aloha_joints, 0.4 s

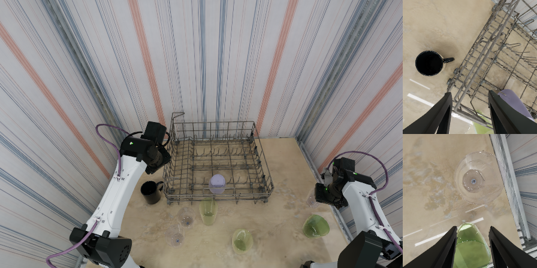R joints -24 84 68 -61 4 -5, 268 -443 150, 18 -16 -97, -36 -93 9, 37. L joints -16 97 112 -79 -9 -50, 372 229 295, 45 5 -89, 55 -81 23, 39. Camera -57 44 898, 70 2 -72, -1 -100 -3
[-0.274, 1.701, 1.960, -1.387, -0.162, -0.878, 0.43, -0.424, 1.462, 1.194, -1.063, 0.070, -0.082, 0.41]

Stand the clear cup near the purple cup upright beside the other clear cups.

[-0.098, 1.658, 1.802, -1.380, -0.110, -0.971, 0.42, -0.360, 1.659, 1.390, -1.113, 0.004, -0.386, 0.42]
